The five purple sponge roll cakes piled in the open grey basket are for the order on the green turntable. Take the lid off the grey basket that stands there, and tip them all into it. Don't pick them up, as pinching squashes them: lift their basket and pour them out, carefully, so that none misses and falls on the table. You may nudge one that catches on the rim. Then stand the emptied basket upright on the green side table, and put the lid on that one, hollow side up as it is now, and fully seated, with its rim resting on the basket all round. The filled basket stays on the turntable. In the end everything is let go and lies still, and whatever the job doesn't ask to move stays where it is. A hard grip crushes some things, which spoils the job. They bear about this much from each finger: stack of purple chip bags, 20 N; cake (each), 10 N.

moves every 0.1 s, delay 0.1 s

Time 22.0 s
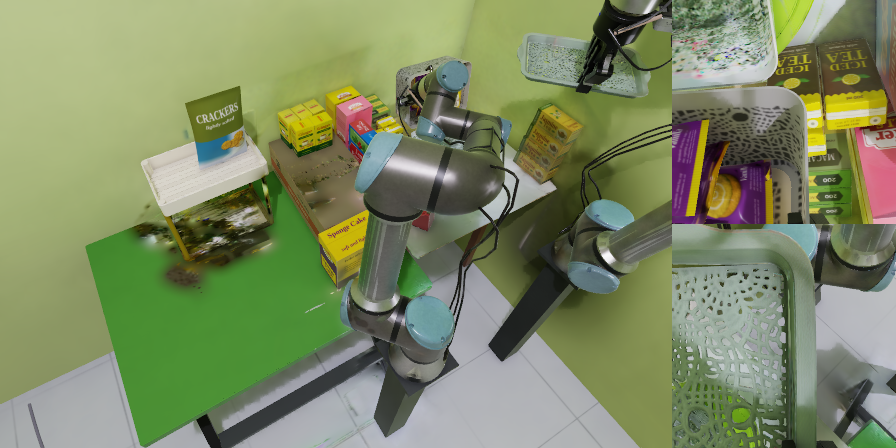C553 R622634438503599512471512405013 L552717533478572566406503466004

L507499482530495511496
L508499480529497511496
L509500479528498512496
L509501479527499512496
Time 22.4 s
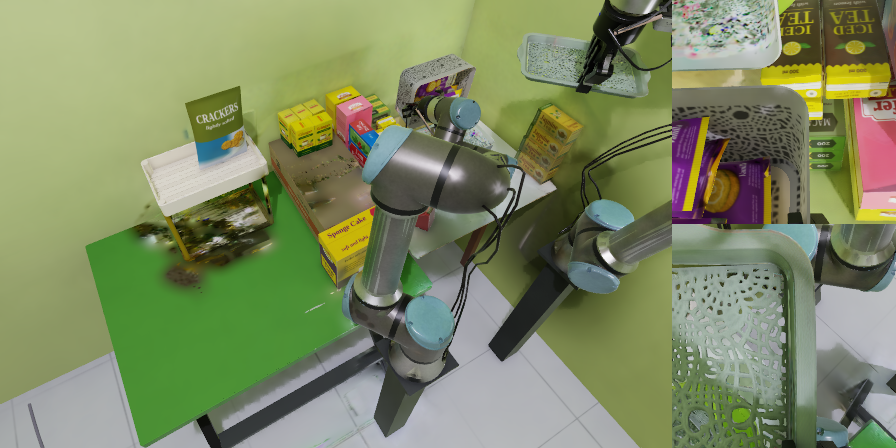C553 R622634438503599512471512405013 L554717530469551580407504462004

L508502479526499512496
L508503479525499512496
L508504479525499512496
L508504479525499512496
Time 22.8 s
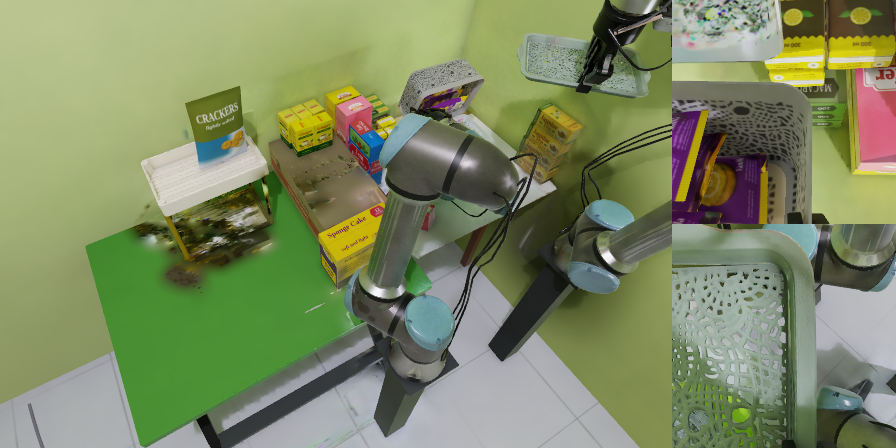C553 R622634438503599512471512405013 L556717526465528589407502463004

L507502480522499511496
L506499482519499510496
L504493486514500507496
L503487490510500505496
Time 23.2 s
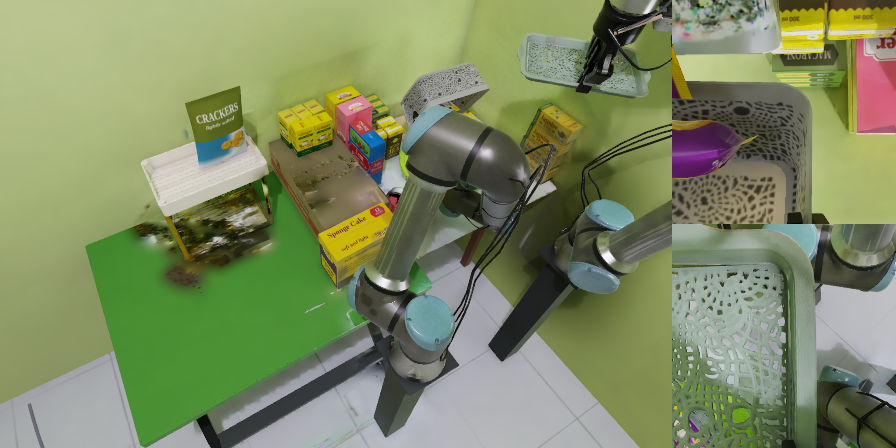C553 R622634438503599512471512405013 L559717521462506592407500462004

L502483493506500503496
L501480495504500502496
L500479496501502500496
L498478496499505500496
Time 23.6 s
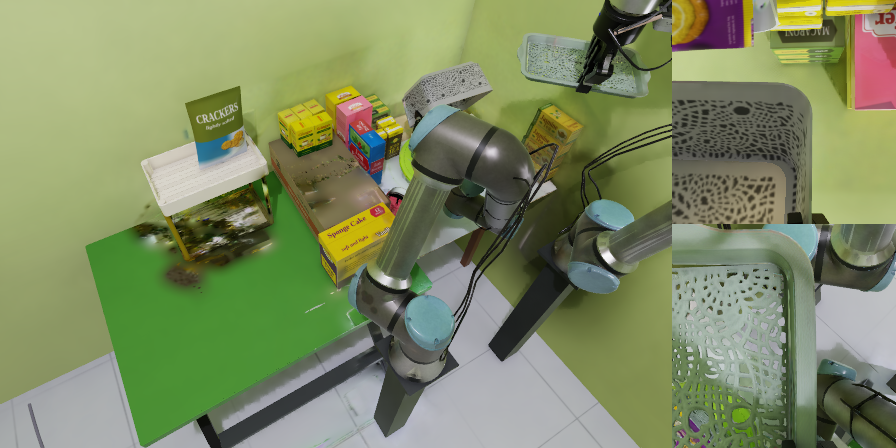C553 R622634438503599512471512405013 L559714520462501593407500462004

L494480495494511498496
L490483494491517498496
L488487494489518497496
L488491494489518497496
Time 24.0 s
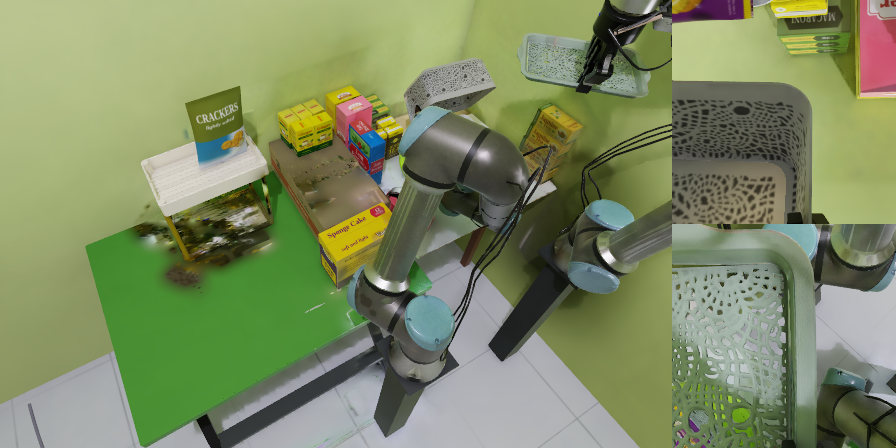C553 R622634438503599512471512405013 L558709519470504595405499470004

L489494494490516497496
L491495494492514498496
L492496495493512498496
L493496496494511499496
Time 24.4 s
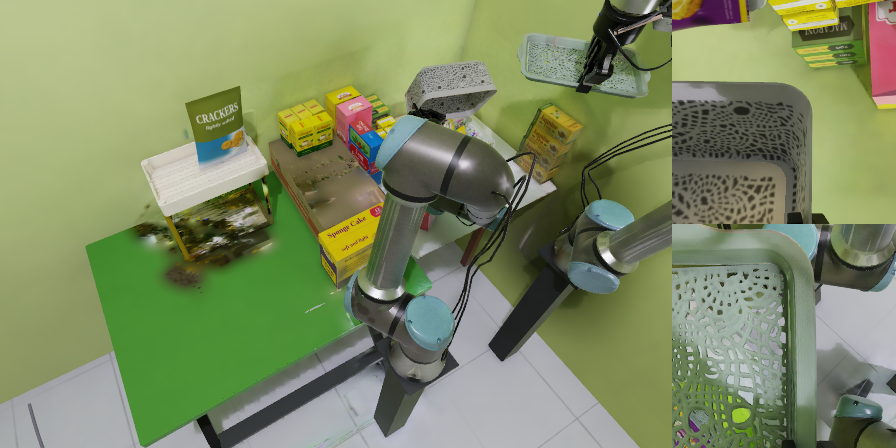C553 R622634438503599512471512405013 L556707518484513598401499484004

L494497496495510499496
L494497497495509499496
L495497497495508499496
L495497497496507499496
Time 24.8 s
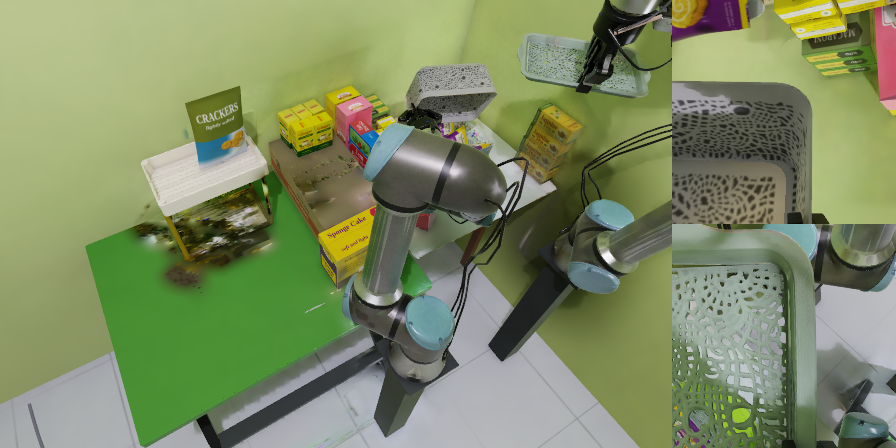C553 R622634438503599512471512405013 L554706517492517598400500492004

L495497497496507499496
L495498497496506499496
L496498497497506499496
L496498498497505499496
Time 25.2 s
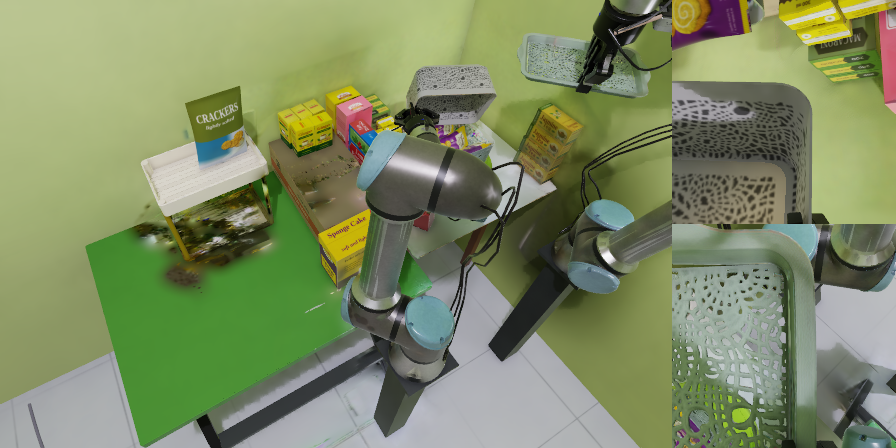C553 R622634438503599512471512405013 L553706517499521598400500499004

L496498498497505499496
L496498498497505499496
L497497498497505499496
L497497498497505499496
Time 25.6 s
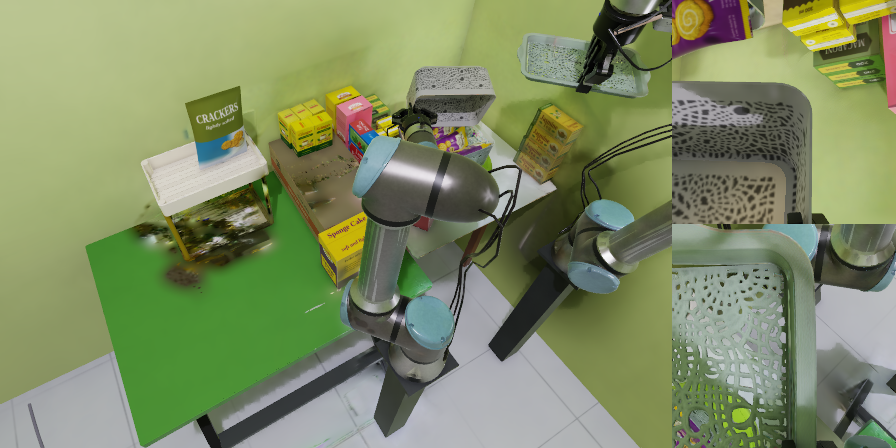C553 R622634438503599512471512405013 L553706516503523597400501502004

L497497498498505499496
L496497498498505499496
L496497498498505499496
L497497499498504500496
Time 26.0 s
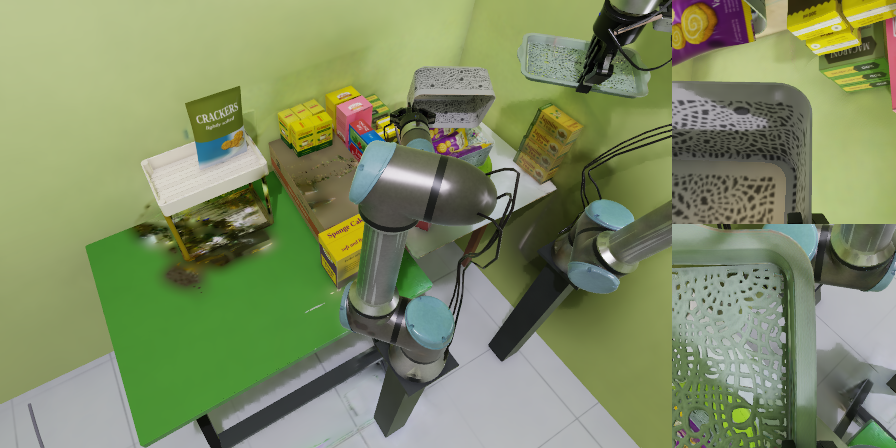C553 R622634438503599512471512405013 L552705516507526596400502507004

L498497499498503500496
L498498499
L499498499
hold
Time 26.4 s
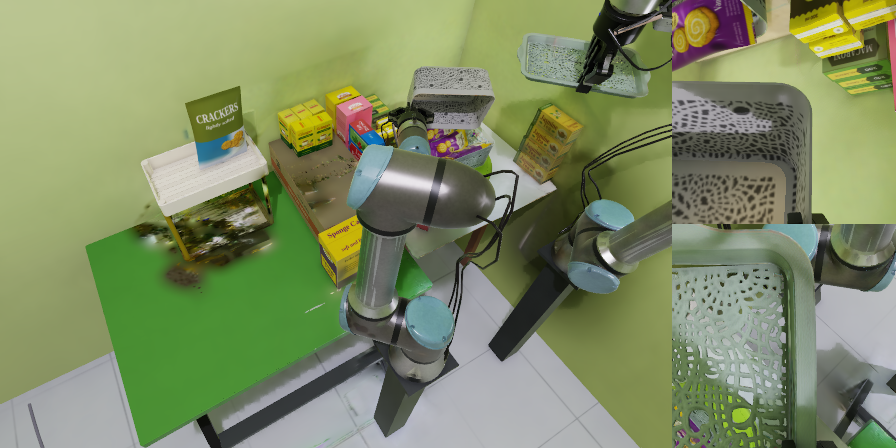C553 R622634438503599512471512405013 L551705516510527596400502509004

hold
hold
hold
hold
